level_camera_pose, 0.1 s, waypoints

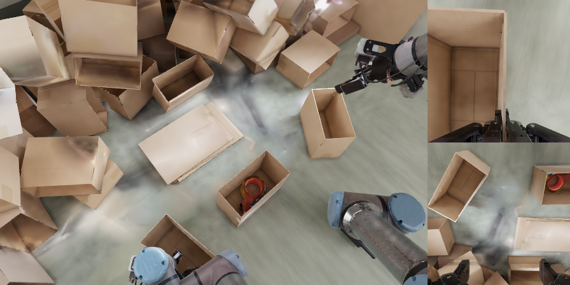R 382 607 517, -32 87 38, -77 0 -64, 87. L -144 979 39, 0 100 0, -63 0 -78, 4. Camera 1127, 0 89 46, 100 0 0
R595652379468587538423500436087 L464745260500600500437500422004

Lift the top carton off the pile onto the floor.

R594654379469588535421497439087 L464745260500600500437500422043
